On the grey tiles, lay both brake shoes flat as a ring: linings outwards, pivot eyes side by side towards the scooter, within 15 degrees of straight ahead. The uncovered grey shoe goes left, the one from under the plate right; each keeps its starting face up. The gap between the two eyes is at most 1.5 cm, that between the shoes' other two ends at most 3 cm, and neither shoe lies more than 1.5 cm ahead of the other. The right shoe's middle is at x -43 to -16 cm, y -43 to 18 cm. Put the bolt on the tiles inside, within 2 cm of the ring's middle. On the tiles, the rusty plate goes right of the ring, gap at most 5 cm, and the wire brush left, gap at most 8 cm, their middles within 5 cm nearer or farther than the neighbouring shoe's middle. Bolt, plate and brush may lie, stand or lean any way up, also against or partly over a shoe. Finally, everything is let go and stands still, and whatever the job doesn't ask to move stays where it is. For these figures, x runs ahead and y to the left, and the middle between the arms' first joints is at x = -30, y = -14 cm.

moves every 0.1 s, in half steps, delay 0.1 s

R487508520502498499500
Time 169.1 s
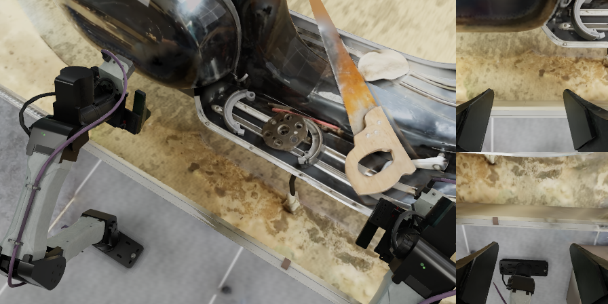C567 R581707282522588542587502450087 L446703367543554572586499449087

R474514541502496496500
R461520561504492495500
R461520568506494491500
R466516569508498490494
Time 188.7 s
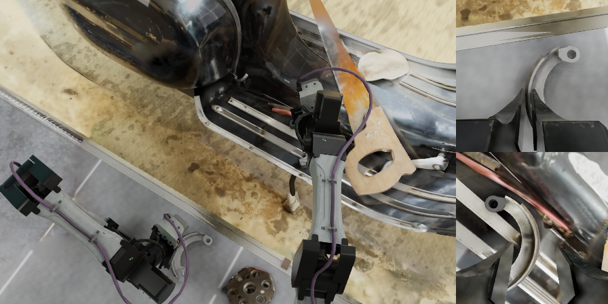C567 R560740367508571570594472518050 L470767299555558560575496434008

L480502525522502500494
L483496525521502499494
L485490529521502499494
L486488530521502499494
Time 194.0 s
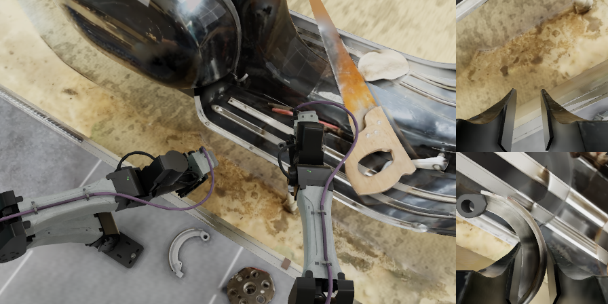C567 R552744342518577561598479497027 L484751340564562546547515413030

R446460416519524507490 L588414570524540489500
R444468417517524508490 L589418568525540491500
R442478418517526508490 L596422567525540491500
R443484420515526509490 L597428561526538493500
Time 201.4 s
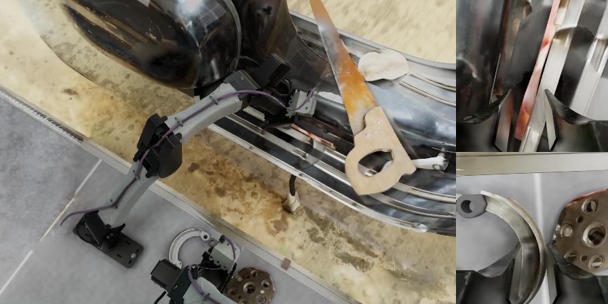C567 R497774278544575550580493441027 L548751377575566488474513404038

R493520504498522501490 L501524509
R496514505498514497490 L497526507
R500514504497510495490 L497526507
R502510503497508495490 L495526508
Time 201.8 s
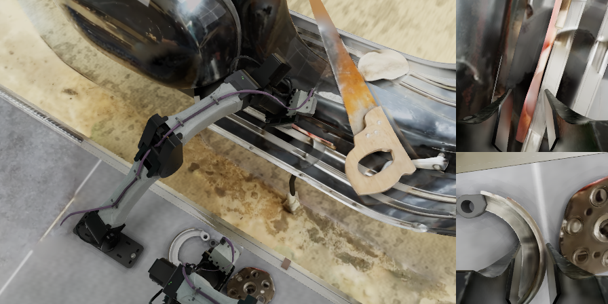C567 R495778278547575546576493435027 L549751377575565488473513404038

R502508503497506495490 L495526508
R502508503497508495516 L494526506499498506462
R502508503497506495516 L493526504500498507462
R502508503498506497513 L493522507502498506482
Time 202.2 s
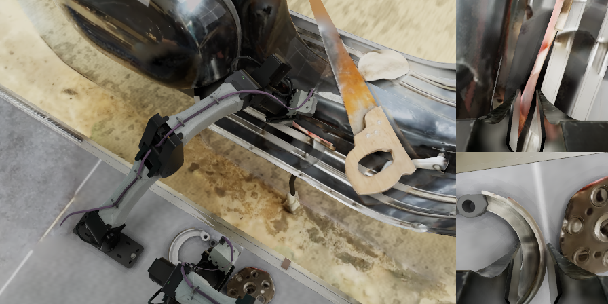C567 R495778278547575546575493435035 L549752377575565487473512404018

R504510502498506497500 L493520507502498506484
R504510502498506497500 L492520505502498506484
R506510501498506497500 L493520504502498506484
R504484502503504508500 L493520504
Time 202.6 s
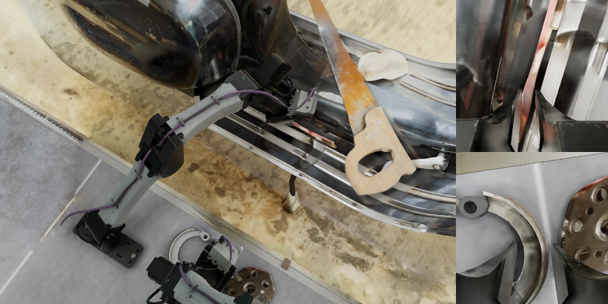C567 R495778278548575545575492434042 L549752377575565487473512405017

R504458502508504516500 L493518504
R507432507511500517500 L493498500504498502490
R507408510513494516500 L492480498504500500490
R523408521509490506505 L484458486
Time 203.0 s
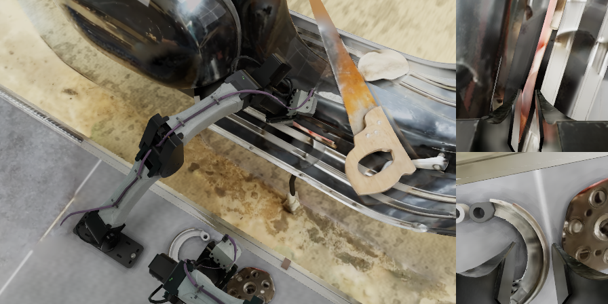C567 R495773280545576547573499432042 L549752377575565487473512405017

R539412527505488497505 L479436475
R553422542506486491505 L466420458502498503490
R560430549508482490500 L453404442500498504490
R566436555508480490500 L439404439499490503490
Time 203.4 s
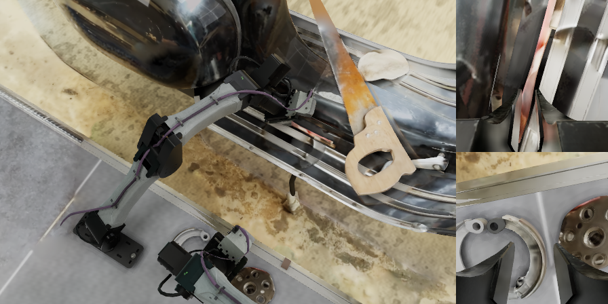C567 R500764285543577548573502432048 L548752376574566488473513405017

R562442560512478492500 L434404435499482498490
R557448563513478494505 L435408440500476493490
R556452564513476494505 L442404454506472484490
R554454565515476493505 L447404463510470479490
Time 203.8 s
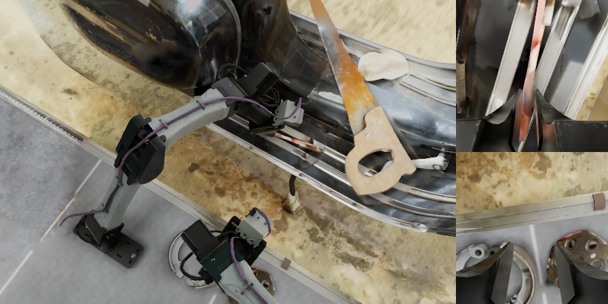C567 R511757293543575550576501435052 L534751367567573490480505402016

R551454565513476494500 L449402469514468477490
R547452565514476496500 L451400472514466474490
R546452568515476497500 L453398475516464473490
R543448570517476501505 L456398476517464470490
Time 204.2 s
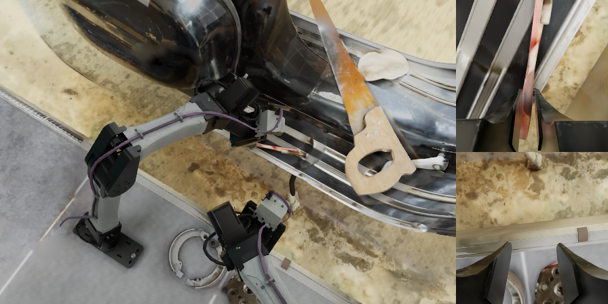C567 R523754302544573553579497438055 L520752360565576499495503400015

R541442574518476502505 L459400474518464469490
R535438577520474501505 L459406469518464469490
R533430584523474502500 L459412467517464470490
R529426596527474502500 L461420466517464470490
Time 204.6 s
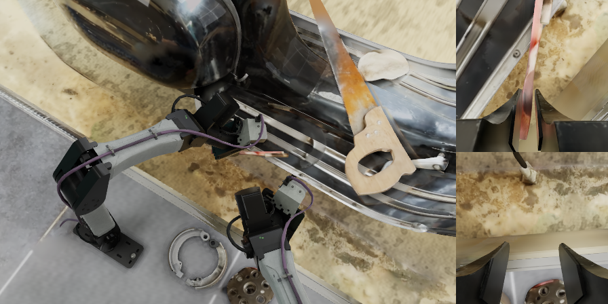C567 R534752308542573554581496442061 L508751353563577511512505401015

R527426601527474502500 L461426466517464470490
R520438608525474498506 L463434462515462471490
R515444612522474498506 L465438461515462471490
R502446618525474498506 L470444460515460471490
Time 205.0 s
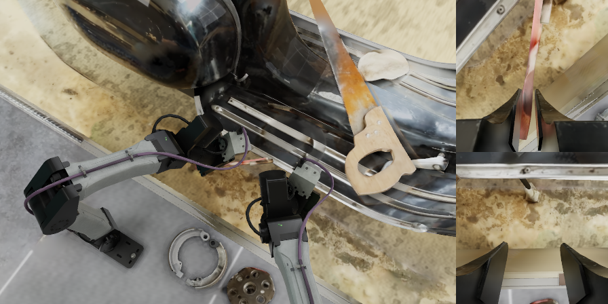C567 R541747319539571559585498447065 L497751344560577521526506404015

R497444621525476498500 L470448460515460471490
R487446623528478499500 L470452460514458470490
R482448623528478499500 L467456460514458470490
R475452621527480497505 L464460459512456471490
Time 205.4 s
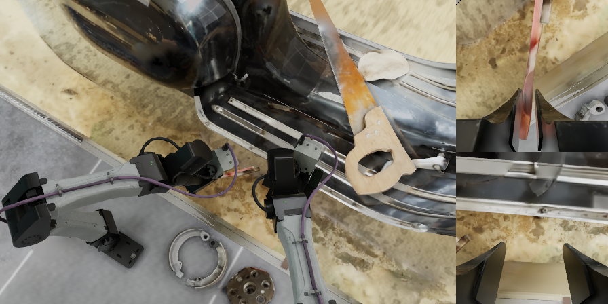C567 R542746333535570563588498453069 L489753335555577532540510409015

R474452622527480497505 L463466457510456472490
R473452620528482496505 L456472457507454474490
R470452619528482499500 L450480456505452475490
R467452619528482499500 L447482458505452475490
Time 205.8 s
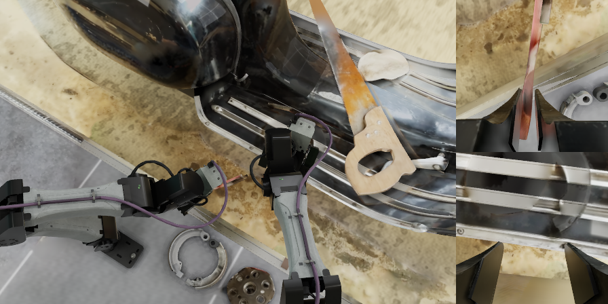C567 R541746348533567566591498458075 L482755325551574543553512416015

R464450621528482499500 L445486459504450476490
R464452618527482497505 L442490459504450476490
R462454618527480497505 L441492460504448476490
R468458616524480496506 L439496461504448476490
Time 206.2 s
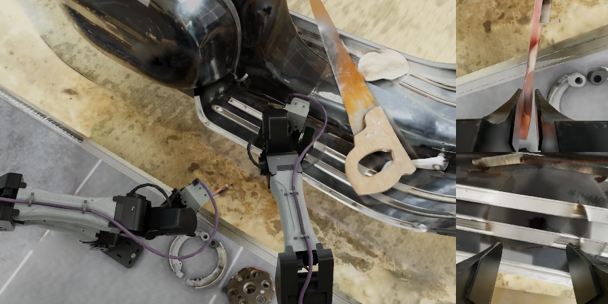C567 R539746363530564570592499461079 L474758315544574551565513425015

R471462614524480496500 L437498465502446477490
R481470610524480496500 L439500468502446477490
R488480603521480496500 L443494468501448476490
R500486593519480497500 L450492463500466474490
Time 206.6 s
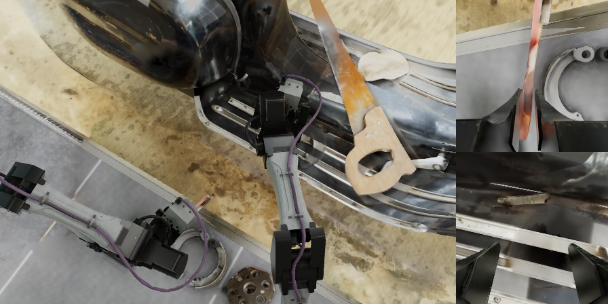C567 R537747378527560575594499467083 L463763305533573560576516437015

R512484585519482497500 L457490459496482476490
R509474561518486498500 L474482474496490476490
R498462544518488498500 L475494483496492483490
R486456530518488498500 L475504487498496489490
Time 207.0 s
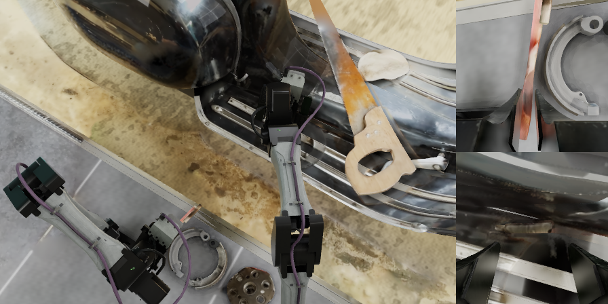C567 R541752387525559577595499470083 L457765298534571562580514441015

R481454529518488498500 L474510486500500493490
R482456528518490498500 L474512489500500496490
R482456528518490498500 L477510494498498497490
R484456527519492500500 L480508499499496498490
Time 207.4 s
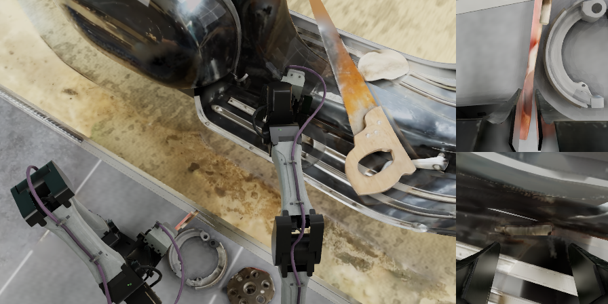C567 R540751387523559577596499472083 L454768295535569564578515440015

R486462523516494499500 L483508499
R491470515512498500500 L487506499498498497490
R494476509507500500500 L488506496496498498490
R498484504 L491508494
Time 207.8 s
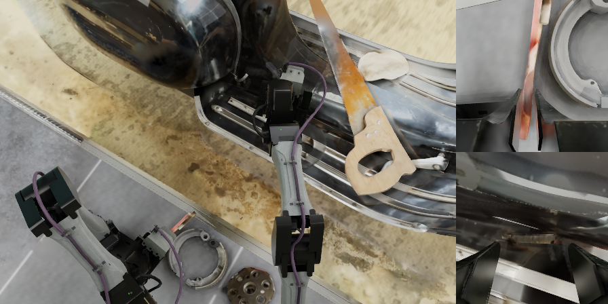C567 R540748390522554581597500474083 L452770294534567566578520440015

R497492499 L493506493494498494490
R498498497 L496502493491498494490
L497498495491498494490
L498494497491498494490
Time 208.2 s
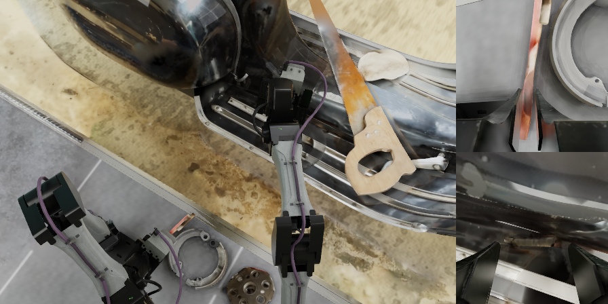C567 R540747391522553582597500474083 L452772294533566567577522441015

L496494498491498494490
L496494498491498494490
L498494497491498494490
L498494497494500494490
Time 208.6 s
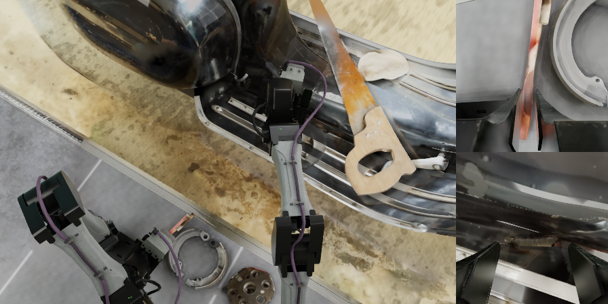C567 R540747391522553582597500474083 L451772294533567566578520441015

L499496498
L497496502
L498498504
L498498504
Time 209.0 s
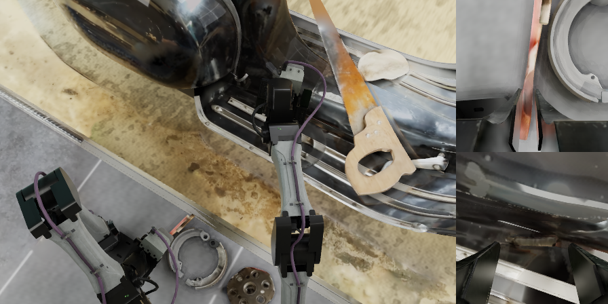C567 R539747391522553582597500474083 L452772293535568564579516440015

L499498506
L498498504
L498498504
L498498504
L498498504
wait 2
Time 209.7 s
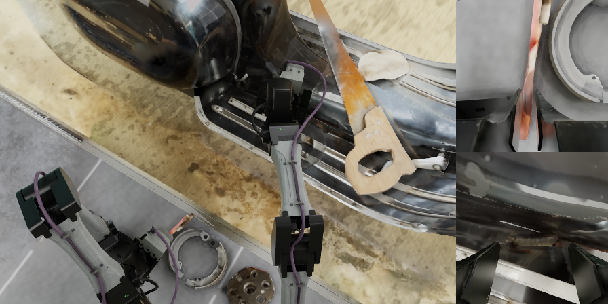C567 R539747391522553582597501474083 L451772293535568565578517440015

hold
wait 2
R493504500500502504500 L507508496509494506490
R486508504502504511500 L513516494518486512490
R489514502501504509500 L515522490523484516490
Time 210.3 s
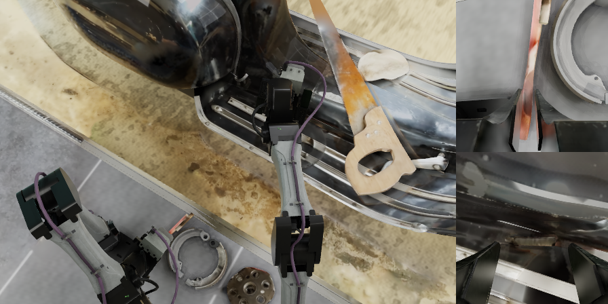C567 R539747391522553582596501473083 L451772294533566567578520441015

R492518503499502506500 L518522484519484514490
R498526508 L515518486514488510490
R503534515 L513522487511492510490
R503542515 L512520485504492502490
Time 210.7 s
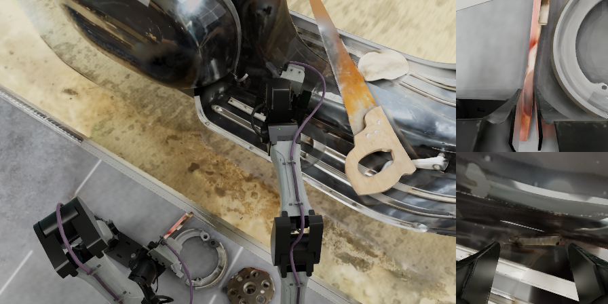C567 R538747391522553582596504472083 L452775294523558578577538449015

R504550517494500502500 L514516484499492498490
R503556515494500502500 L512516485494494494514
R503564515491500501500 L512516485494494494510
R503566512491500501500 L514516484493494493508
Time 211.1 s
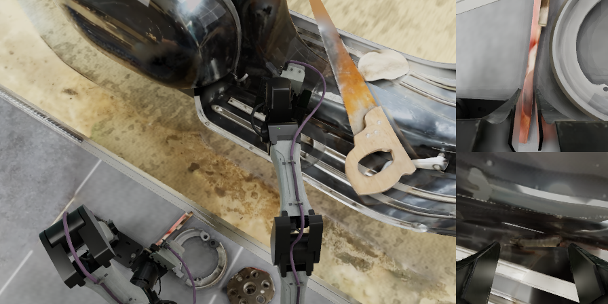C567 R538746391522553582596505472083 L452775294521556580576541451021

R503564512491500501500 L512516485494494494500
R504558509493500500500 L512490485485494488500
R504552509493500500500 L512466485477496484500
R504552509493500500500 L512438490476496482500
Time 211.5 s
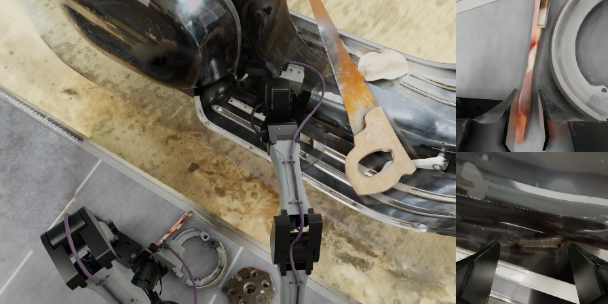C567 R538748392522554582596504472083 L452775294521557580578539451024

R504552509493500500500 L508414502482500488500
R503548508493500500500 L506416534
R500534504 L505424563506502506500
R500510504500500500460 L508434583512506511500
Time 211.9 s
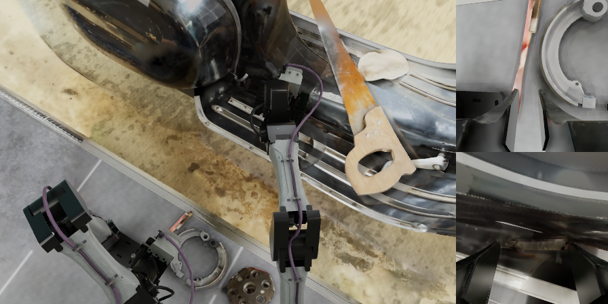C567 R538754393522556580596503471083 L456766292524566571584522451024

R500506500500500500460 L515436586515512509500
R498506501499498503460 L519436585515516509500
R498506501499498503460 L521438584515518509500
R498506501499498503460 L523440583514520507500
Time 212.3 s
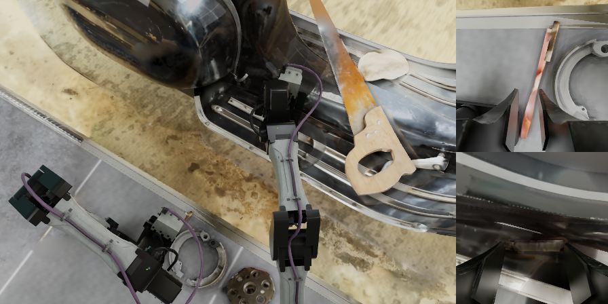C567 R538754393522556580596503471071 L457759304519567572586524455024

R496506500 L528440577514520503500
R493486497503498501490 L526442576513520501500
R493468493506498501490 L521442577512520500500
R493446481506498501490 L510444579511520498500
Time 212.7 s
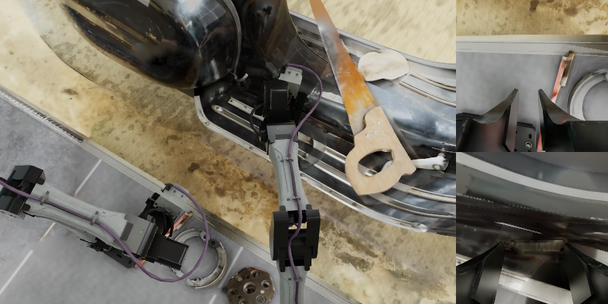C567 R538754393522556580596503471071 L458753316518567572585527454024

R490424470508498502490 L502446577512520497500
R485412448503500501490 L490454573512518500500
R481400429501500502490 L481464570509518503500
R467396419501500502490 L476474566508518505500
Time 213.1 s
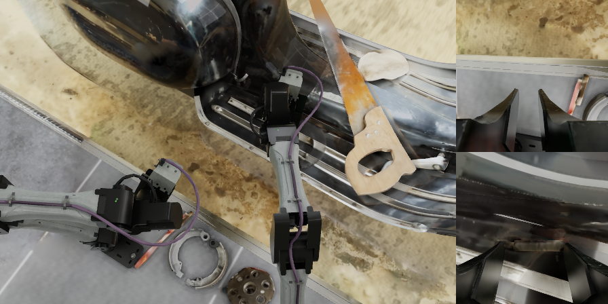C567 R538753389522558579596503471071 L455745329519565574585526455024

R458400413502502503490 L478476562505520504500
R455412412505502504490 L486476559506522501500
R459430410503506505490 L490474559504524500500
R464442411500508504490 L508480538505526497500
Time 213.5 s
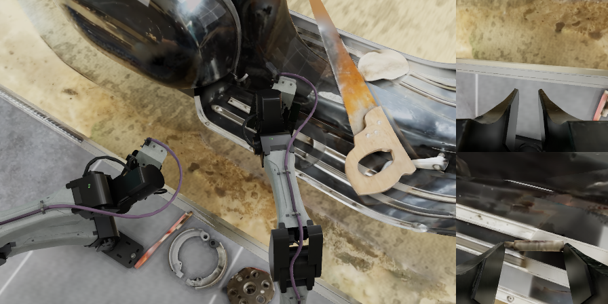C567 R530747377518562577596505473071 L446742340516565574586528457024

R466442415502508503490 L523484521507526496500
R467442412502508503490 L536486508508526495500
R467444409502508503490 L530488507509518492500
R467444409503510505490 L526486507511514491500
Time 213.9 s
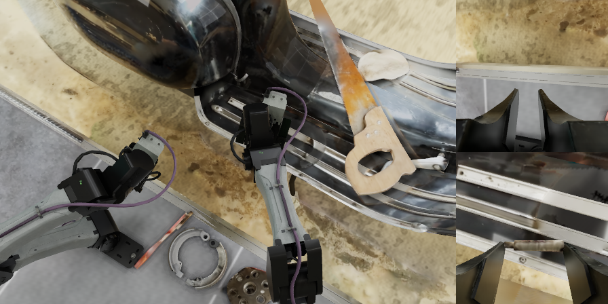C567 R523747365517566573596507472071 L445741342518567572583529452024

R469450411503510505490 L526488507510512489500
R470458410500510504490 L523486506508508490500
R472464409500510504490 L519488507506504491500
R474472408499510503490 L512490507506502494500
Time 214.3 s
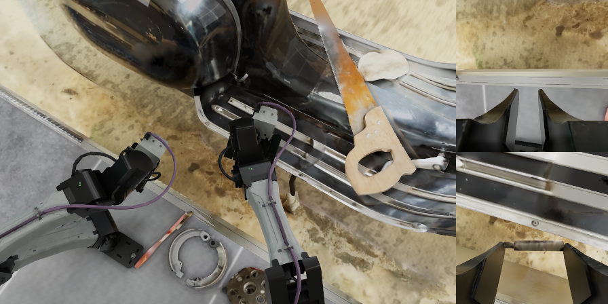C567 R515746353515569571595510471071 L447740343523565573581529449024

R474476408499510503490 L505494504
R474480408500510504490
R475484409500510504490
R479488411500510504490
